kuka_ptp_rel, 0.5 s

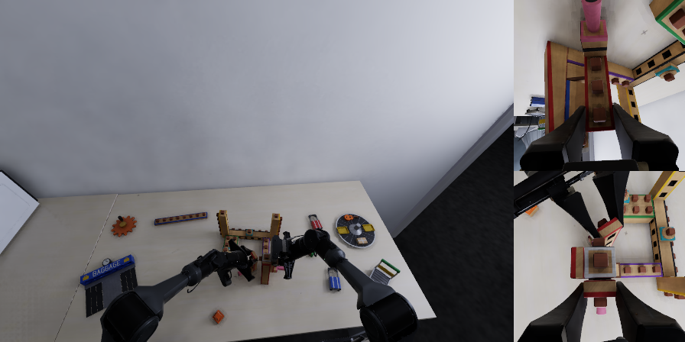R joints 20 93 -60 35 51 -84, 284 -94 149, 9 50 -86, 99 -10 5, 31. L joints -37 99 -53 -67 18 -96, 302 -5 125, 35 -60 -72, 88 47 4, 31. Camera -40 7 971, 69 -4 -72, -3 -100 2

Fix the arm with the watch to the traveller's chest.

R: PTP_REL {A1 0.00, A2 -0.22, A3 0.33, A4 0.08, A5 -0.38, A6 -0.06}
R: GRIP(18.8)
L: PTP_REL {A1 6.22, A2 3.50, A3 -6.73, A4 4.51, A5 17.47, A6 12.89}
L: GRIP(18.1)
